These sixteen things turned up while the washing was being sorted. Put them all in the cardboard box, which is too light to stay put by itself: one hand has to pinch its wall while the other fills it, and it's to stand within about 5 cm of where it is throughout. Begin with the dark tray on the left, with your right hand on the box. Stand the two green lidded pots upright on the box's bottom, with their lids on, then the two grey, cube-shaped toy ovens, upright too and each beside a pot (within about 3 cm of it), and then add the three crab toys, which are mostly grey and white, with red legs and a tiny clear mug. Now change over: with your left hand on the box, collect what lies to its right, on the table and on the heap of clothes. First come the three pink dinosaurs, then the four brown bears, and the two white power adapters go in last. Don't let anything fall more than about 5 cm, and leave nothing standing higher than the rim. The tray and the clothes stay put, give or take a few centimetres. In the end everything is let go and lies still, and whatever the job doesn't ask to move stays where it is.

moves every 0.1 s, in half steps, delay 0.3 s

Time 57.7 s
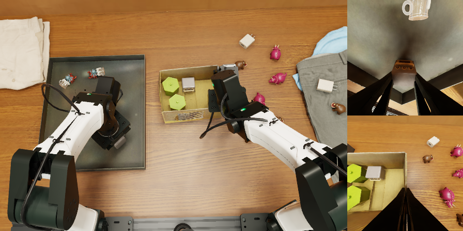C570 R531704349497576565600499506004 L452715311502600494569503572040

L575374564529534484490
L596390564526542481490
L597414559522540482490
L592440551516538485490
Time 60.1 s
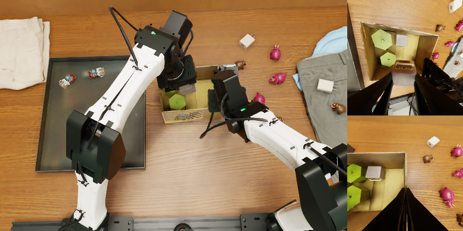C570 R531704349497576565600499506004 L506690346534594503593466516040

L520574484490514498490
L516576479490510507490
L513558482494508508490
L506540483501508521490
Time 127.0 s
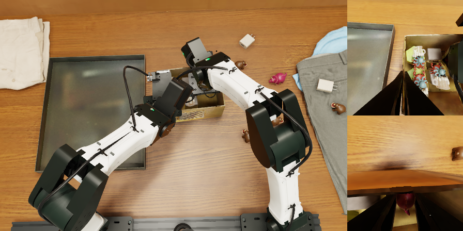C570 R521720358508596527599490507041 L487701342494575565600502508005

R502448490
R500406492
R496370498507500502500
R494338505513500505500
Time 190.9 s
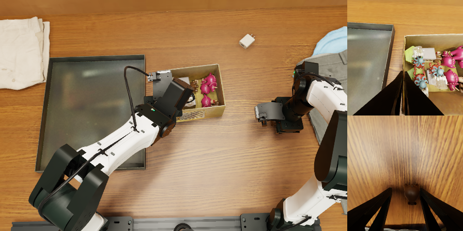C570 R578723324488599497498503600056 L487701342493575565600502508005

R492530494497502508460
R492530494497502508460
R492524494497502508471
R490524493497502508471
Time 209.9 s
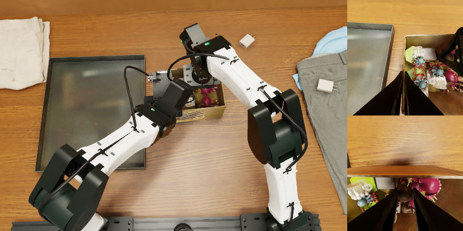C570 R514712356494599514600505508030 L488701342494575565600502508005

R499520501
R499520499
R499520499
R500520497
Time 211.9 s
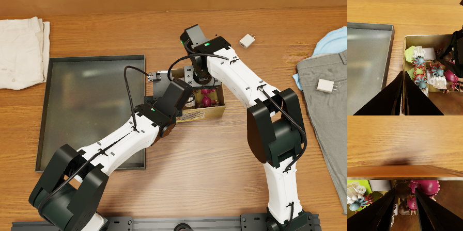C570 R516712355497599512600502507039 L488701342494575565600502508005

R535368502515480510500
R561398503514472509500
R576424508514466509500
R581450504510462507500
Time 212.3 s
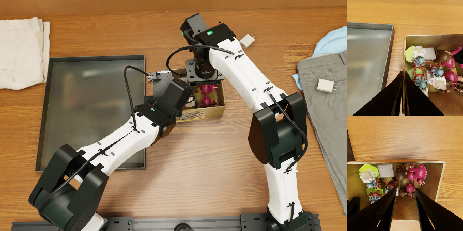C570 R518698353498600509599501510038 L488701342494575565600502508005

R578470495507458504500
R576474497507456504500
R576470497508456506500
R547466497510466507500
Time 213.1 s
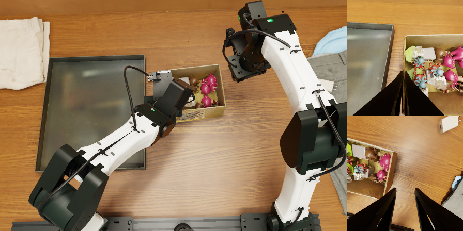C570 R545692353494600508593502538038 L488701342494575565600502508005

R550472497510470505506
R553474494508466506506
R570476492508464506500
R551474493510472505500
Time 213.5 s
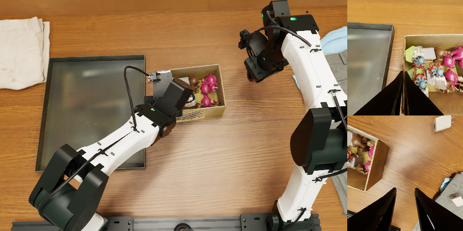C570 R556693353493599508587502549041 L488701342494575565600502508005

R550476494510470505500
R553478494508468503500
R569480495508466503500
R551480499510472505500
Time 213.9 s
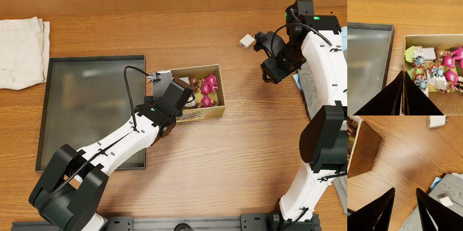C570 R567693353492599508581502558044 L488701342494575565600502508005

R549482506510470505508
R554484507510468505508
R572488509510466505500
R552492506507474504500
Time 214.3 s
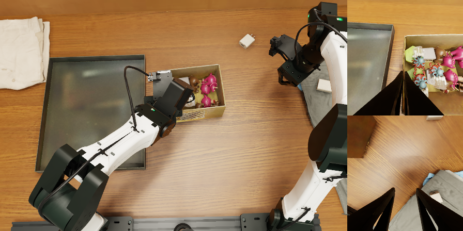C570 R579693351491599507574502568046 L488701342494575565600502508005

R551494507507470504500
R555492509508468503500
R572494509508466503500
R554494507508474503500
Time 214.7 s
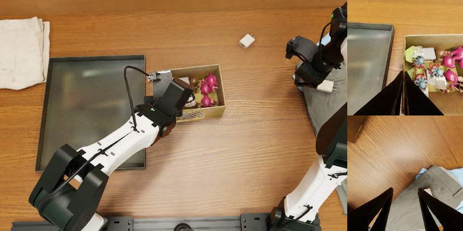C570 R591693350489599506564502577052 L488701342494575565600502508005

R551498507508470503507
R549496509508468503507
R556498510508470503500
R551500507507474504500
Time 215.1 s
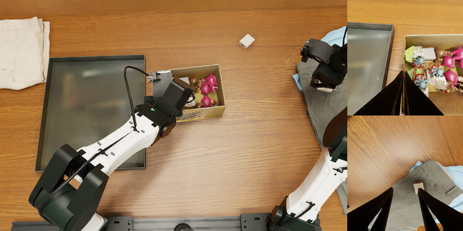C570 R602694350489599506554501584055 L488701342494575565600502508005

R531506509507474504500
R515510513507474504500
R507512513505478506500
R505512511505482506500
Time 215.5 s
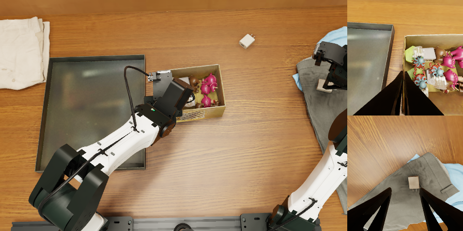C570 R612696350488599505544501590058 L488701342494575565600502508005

R505508509504484504500
R507506510504486504500
R505504511504488504500
R505506509504488504500
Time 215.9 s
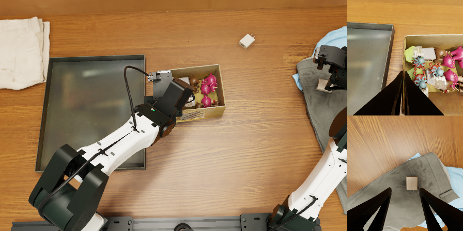C570 R613699350487599503536502593058 L488701342494575565600502508005

R504502507504492504500
R503498506504494504500
R501494507504496504500
R500492506504498504500
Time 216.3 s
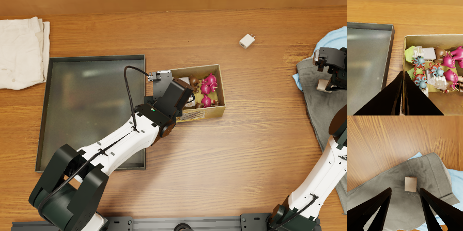C570 R614701351486599502530503595058 L488701342494575565600502508005

R500492506506500503500
R500492506506500503500
R498492504506500503500
R498492504504500504500
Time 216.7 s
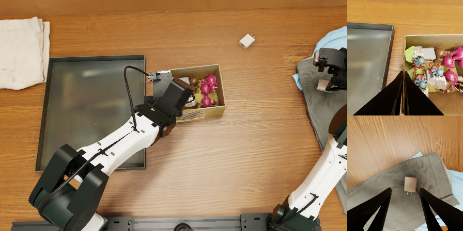C570 R614702351486599501528503596058 L488701342494575565600502508005

R497492503
R498492504506500503500
R500492506506500503500
R498492504504500504500
R497492503
R498492504506500503500
R500492506506500503500
R498492504504500504500
R497492503504500504500
R500492506506500503500
R498492504506500503500
R498492504506500503500
R497492503
R497492503
R497492503
R497492503
R497492503
R499492501
R499492501
R499492501
R499492501
R499492501
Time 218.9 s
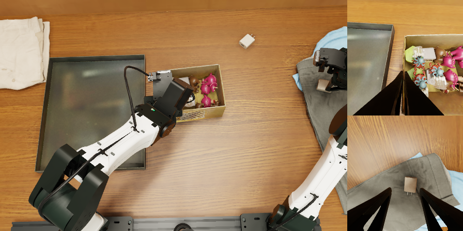C570 R614702351484599502528503596058 L488701342494575565600502508005

R499492501
R500492503
R501492501
R507510502503504500500
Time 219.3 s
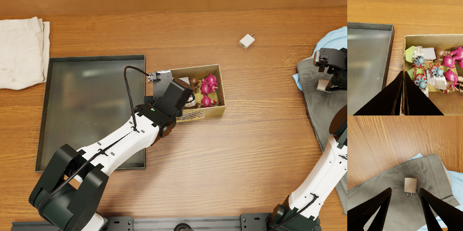C570 R614702351484599502528503596058 L488701342494575565600502508005

R513528502503506500500
R516542496500510500500
R514544495500512500500
R513542496499512501500
R510536496499512501500
R508532500499510501500
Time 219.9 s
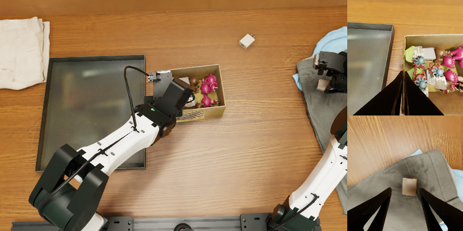C570 R616708352484599504530501595058 L488701342494575565600502508005

R501532499496506501500
R500532500496506501500
R500538500496504501500
R497540497494504503491
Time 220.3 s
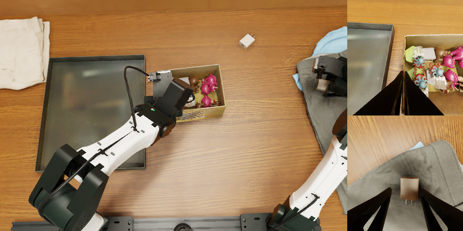C570 R618714352485599506533500594058 L488701342494575565600502508005

R496538496494504503491
R496532496494504503460
R495530491491504503460
R495530486490504504467
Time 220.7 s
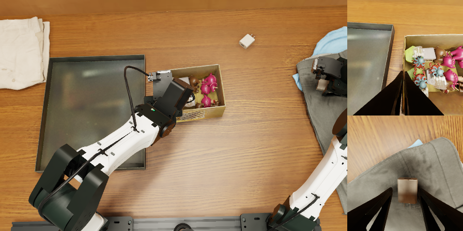C570 R619716353485599507534498594050 L488701342494575565600502508005

R495530486490504504467
R493530487490504504467
R492484483490508504490
R488438478491514503490
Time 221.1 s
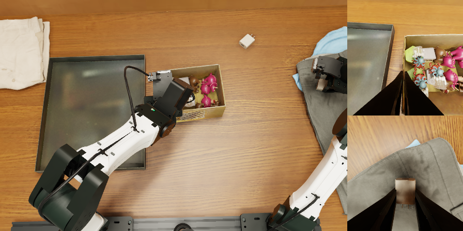C570 R619716354485599509534497594034 L488701342494575565600502508005

R459416483496526498490
R439396502507536490490
R419406502509540489490
R405432504506538489490
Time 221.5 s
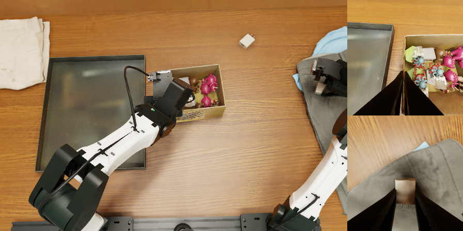C570 R616713349482598503538505592034 L488701342494575565600502508005

R405462499502538493490
R439480494497532494490
R444478496499532493490
R438472498500534492490
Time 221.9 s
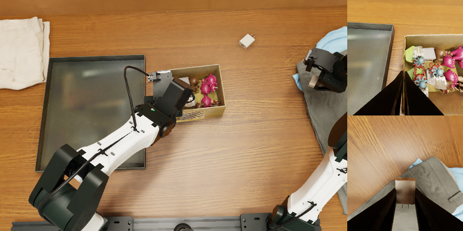C570 R602702349486599510552499585034 L488701342494575565600502508005

R419466496502536490490
R439466500503528492490
R442468500503530492490
R438472498503534492490
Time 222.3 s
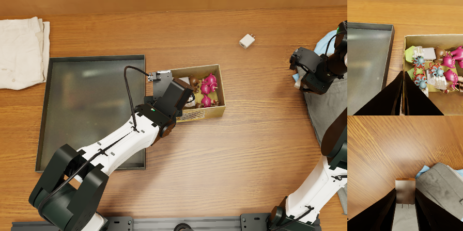C570 R591701348489599509563500577034 L488701342494575565600502508005

R421470495503538492490
R441472498504530493490
R443470498506532492490
R439472497505534490490
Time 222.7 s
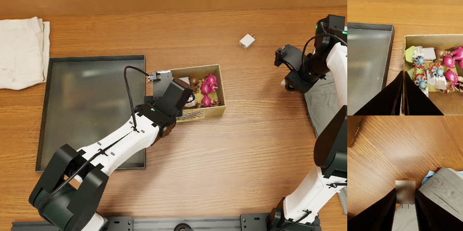C570 R579699348492599510572499569034 L488701342494575565600502508005

R424470495503538489490
R442472500505530490490
R446472496503532492490
R442470494505534490490
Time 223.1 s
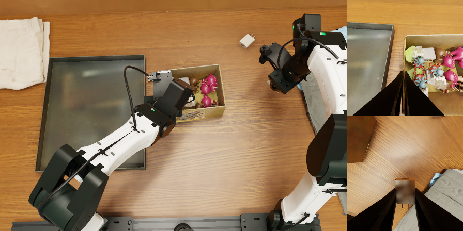C570 R568696348496599511580496560034 L488701342494575565600502508005

R425464496506538489490
R442464503509530492490
R445464508512532492490
R440466507509534492490
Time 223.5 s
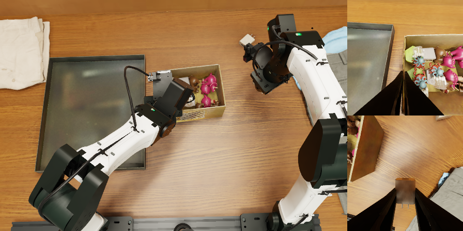C570 R557696346500600509587495549034 L488701342494575565600502508005

R423466506510536490490
R440478510509528492490
R442492508505530490490
R439498505502532490490
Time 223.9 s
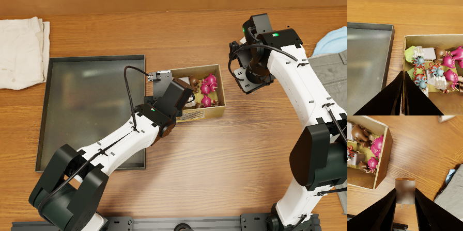C570 R546692345503599511592493538034 L488701342494575565600502508005

R422496505505534490490
R440494507506526492490
R442500508506528492490
R438506507505532490490
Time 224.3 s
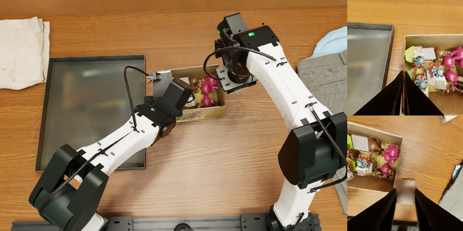C570 R535691344506599509596491527034 L488701342494575565600502508005

R425512505505534490490
R452538501506526492490
R489558505507520493490
R515568505506514492490
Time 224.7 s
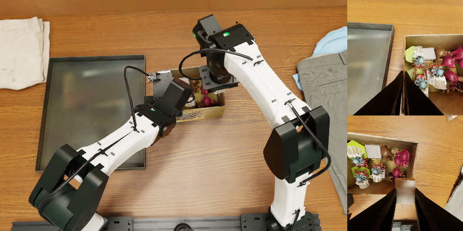C570 R524693344509599507598489516034 L488701342494575565600502508005

R523560498502510490490
R521546499505508490490
R520534503506506492490
R520526503506504492490
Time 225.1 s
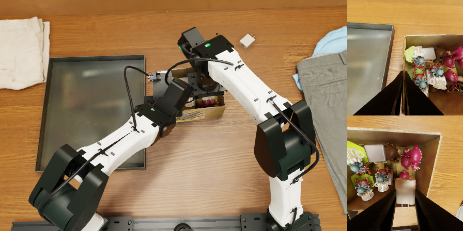C570 R521704343510599507599489510034 L488701342494575565600502508005

R517518506504504493490
R515512508504504493490
R514512509507504493490
R514514506504504493490
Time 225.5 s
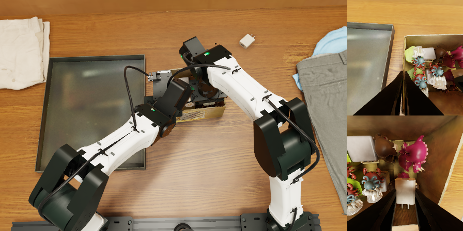C570 R522710342511599507599489509034 L488701342494575565600502508005

R515514505504504493490
R515514505504504493490
R517514503503504492490
R517512500502504490490
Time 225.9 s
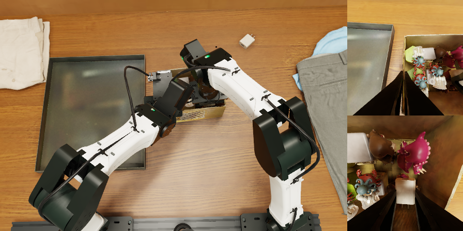C570 R522712343510599508599489509034 L488701342494575565600502508005

R517512500500504492490
R517512500500504492490
R518512499500504492490
R517512500500504492490
